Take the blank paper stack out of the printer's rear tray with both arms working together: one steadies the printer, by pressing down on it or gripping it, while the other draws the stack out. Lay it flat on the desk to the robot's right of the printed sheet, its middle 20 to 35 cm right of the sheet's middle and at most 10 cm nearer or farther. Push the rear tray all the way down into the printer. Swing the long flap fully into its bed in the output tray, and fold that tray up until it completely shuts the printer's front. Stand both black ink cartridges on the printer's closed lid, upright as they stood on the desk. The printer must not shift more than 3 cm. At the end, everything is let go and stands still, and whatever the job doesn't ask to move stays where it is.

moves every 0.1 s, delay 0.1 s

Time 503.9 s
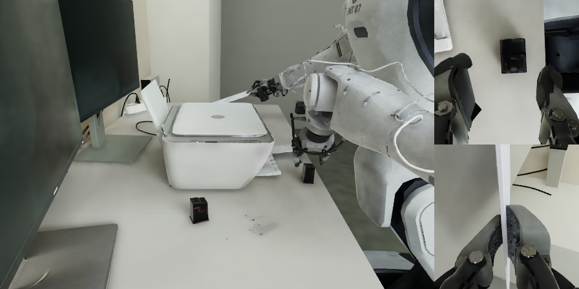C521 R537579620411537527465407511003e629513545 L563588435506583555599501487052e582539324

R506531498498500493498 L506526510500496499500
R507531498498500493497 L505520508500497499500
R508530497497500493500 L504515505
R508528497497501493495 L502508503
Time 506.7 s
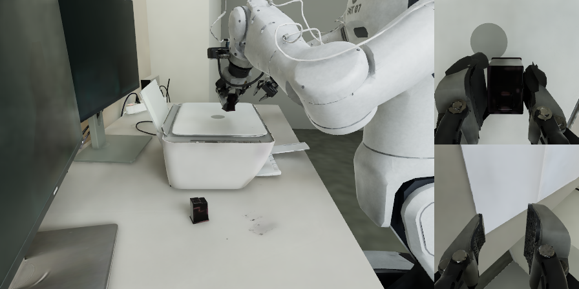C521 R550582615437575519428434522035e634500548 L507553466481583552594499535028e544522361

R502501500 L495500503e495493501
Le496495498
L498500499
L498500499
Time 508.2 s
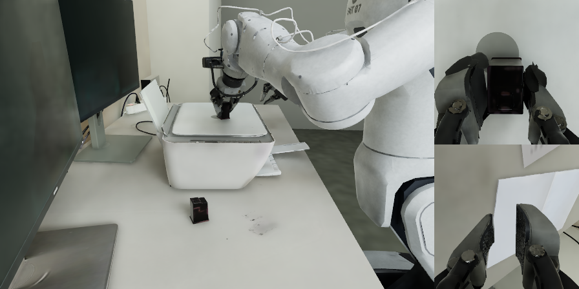C521 R554580580437578501422437501015e651497539 L504560467481583553594499535028e543520361

R504497436500485499491e521505482 L500500500500500501524
R501497437499486500495 L501499500500500500524
R502503436499485499493 L502491498500500500519
R504509436500484498500 L502483497e492488495
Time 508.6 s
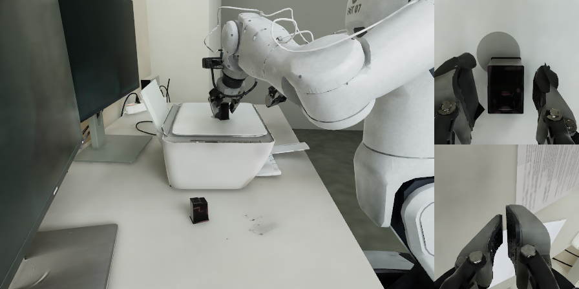C521 R556580558439579489422439486001e657497534 L504560467481583552594499535048e542519360

R504516437500484498500e506508492 L497470495e488481494
R504519437500484498500e503513494 L492463492
R501519438500484499500 L480462490499500503460
R501520438500483499500 L470463488498500504460
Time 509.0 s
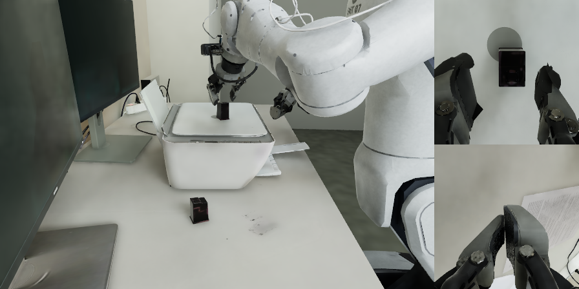C521 R558588531447582476426442465000e658498533 L501547464480583552594500535037e538511358

R502520440500483498500 L455471485495499506463e486466501
R503519442500484498500e486509510 L445478484493499508482e486463504
R502515451500487499500e486511509 L439485481490499510500
R500512459499490500500 L438488482490499511500
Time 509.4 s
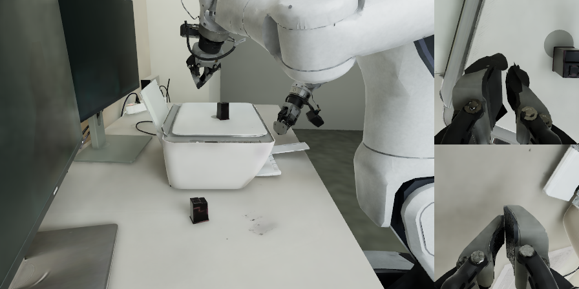C521 R560596509456583466434444449000e654500536 L481537456471585543593513535000e533500360

R499506477500494500500 L440490484490499511500
R499501492 L441491484490499510500
R497499499 L448496488492499509500
R498499499 L454500489493499507500
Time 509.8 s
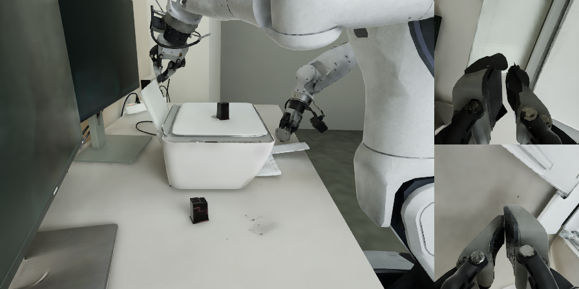C521 R561597503458583464436445446000e651501538 L456534450458585532589532533000e532491368

R498499500 L467506493495499504500
L476507496498499502500
L489505499
L497502499
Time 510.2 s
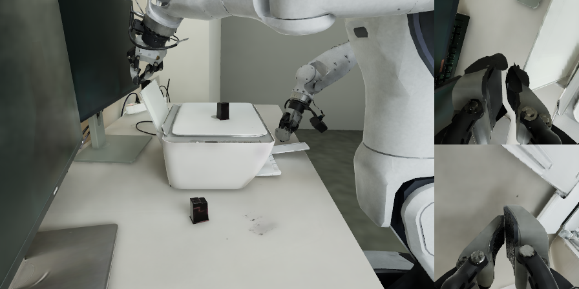C521 R560597503458583464437445446000e651501538 L446536448455585528588536532000e532487375

hold
hold
hold
hold
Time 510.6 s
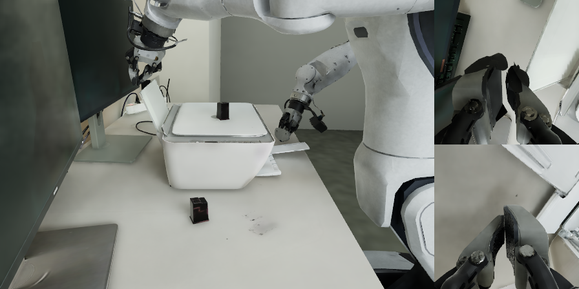C521 R560597503458583464437445446000e651502538 L446536448455585528588536532000e532487376

hold
R500502493 L501503500
R501504486500501500500 L502507501500501499500
R504504477499503499500 L505512502500501497500
R505504474499505500500 L506516500500501496500
R506502470499507500500 L507519501501501496500
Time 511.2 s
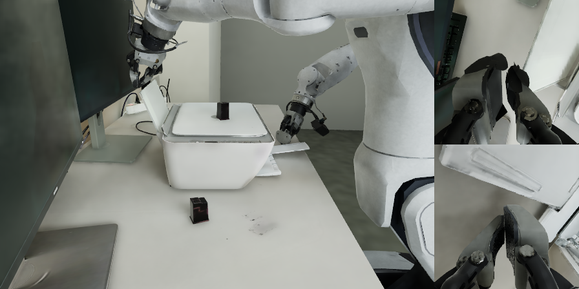C521 R561599496456583466435444449000e651504537 L447539449457586529589534530000e533488376

R507501469499509499500e504508494 L508520500501501496500
R503499467499510500500e503513492 L509522499501501496500
R502500467499511500500 L509523499501502496500
R497499466498513500500 L509524499500502496500
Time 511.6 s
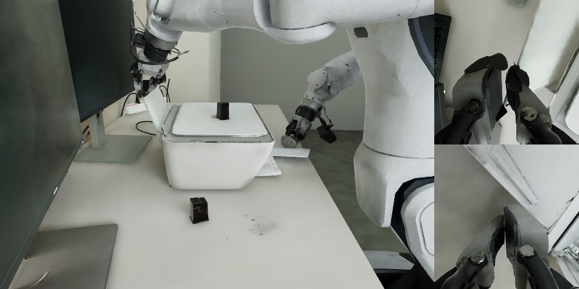C521 R562599486452584473428445457000e653509533 L450545449461587531591531529000e533491376

R494498466498513500500 L509524499500501495500
R487497467499513501500e501536472 L509523499500501495500
R484498469499514501500e497538469 L509523499500501496500
R482498471498513501500 L509522499500501496500
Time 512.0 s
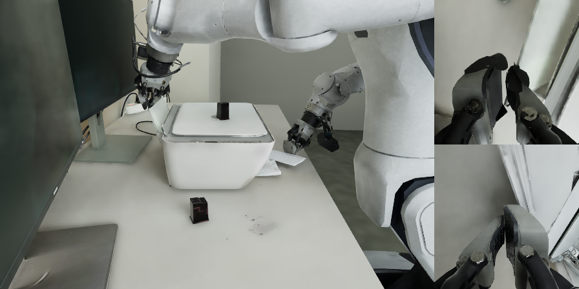C521 R559599473447583485421445474000e656524520 L453554449466589532593525527000e534494376

R482499473498512500500 L509522499501501496500
R482500480499510500500 L508521499501501497500
R482500483499508500500e487524478 L508520499500501497500
R486500489499505500500e486517491 L507517499
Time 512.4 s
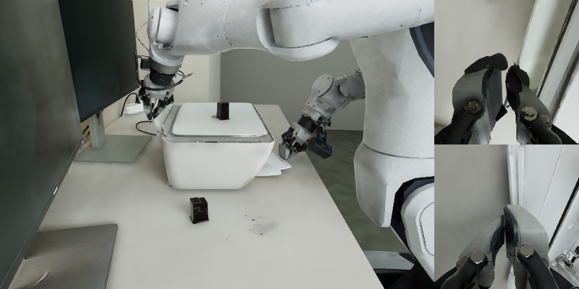C521 R552599464445583492417445487000e654535507 L456561449470589534594521526000e534497376

R489500492 L506514499500501498500
R493501496 L505512499
R494501498 L504510499
R496501499 L504508499
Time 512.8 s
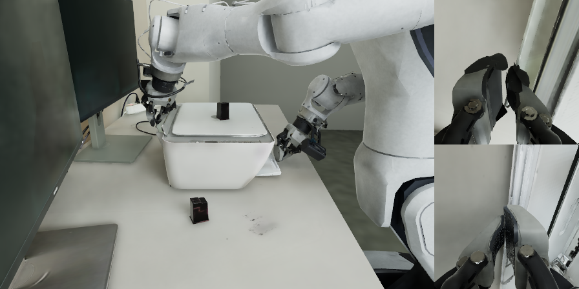C521 R549599462445583492417445488000e650539505 L457564449472590534595520525000e535499376

R495500500e490503509 L503507498
R495499500e490503509 L502505499
R494499501 L502504499
R494499501 L502504498
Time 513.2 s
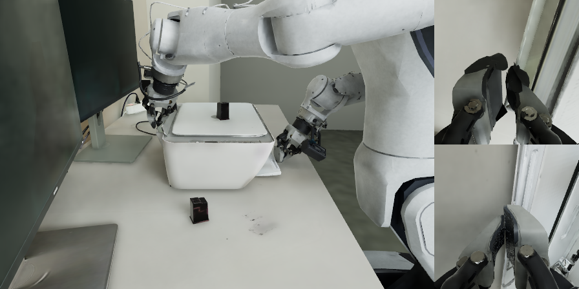C521 R549600462447584492417446488000e648540507 L457565449472590534595520525000e535499375

R495498501 L502504499
R495498501 L501504499
R494498501 L501504499
R494498501 L501503498
